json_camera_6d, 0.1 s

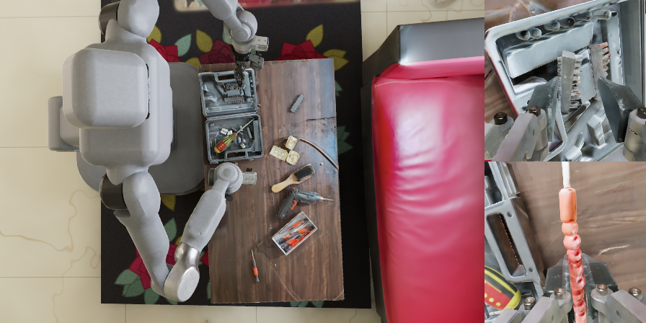R -35 43 1924, 3 -4 100, -5 100 4, 12. L -6 -298 1923, -1 46 89, -14 88 -46, 34. Camera 1992, -3 0 -100
{"right": {"position": [-0.035, 0.043, 1.924], "rotation": [0.998, 0.054, -0.032, -0.052, 0.998, 0.037], "gripper": 0.012}, "left": {"position": [-0.006, -0.298, 1.923], "rotation": [0.990, 0.130, -0.052, -0.140, 0.879, -0.456], "gripper": 0.034}}

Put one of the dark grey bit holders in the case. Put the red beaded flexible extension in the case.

{"right": {"position": [-0.040, 0.004, 1.924], "rotation": [0.999, 0.011, -0.031, -0.009, 0.998, 0.064], "gripper": 0.000}, "left": {"position": [-0.007, -0.298, 1.932], "rotation": [0.982, 0.189, -0.017, -0.177, 0.877, -0.447], "gripper": 0.034}}
